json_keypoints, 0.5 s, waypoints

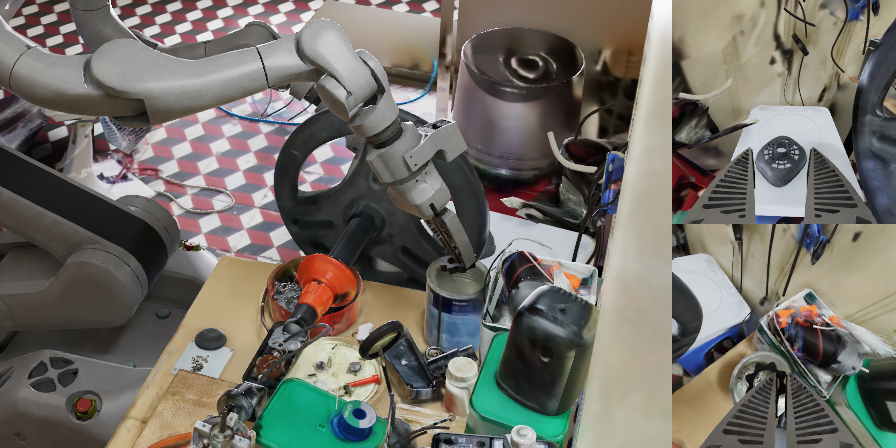R 786 -118 172, 51 8 -86, 68 -65 34, 10. L 637 269 44, 84 -6 -53, -7 -100 0, 74. Camera 994 -1445 1230, -24 76 -60, 95 30 0
{"right": {"points": [725.0, -127.3, 275.2, 775.4, -108.0, 167.0, 796.0, -127.9, 177.3]}, "left": {"points": [535.2, 276.2, 107.9, 633.5, 222.7, 44.1, 639.6, 316.2, 44.0]}}

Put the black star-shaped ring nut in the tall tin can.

{"right": {"points": [729.5, -125.2, 235.5, 780.3, -108.4, 127.4, 797.4, -124.7, 135.8]}, "left": {"points": [535.2, 276.3, 108.0, 633.5, 222.2, 44.2, 639.6, 316.9, 44.0]}}
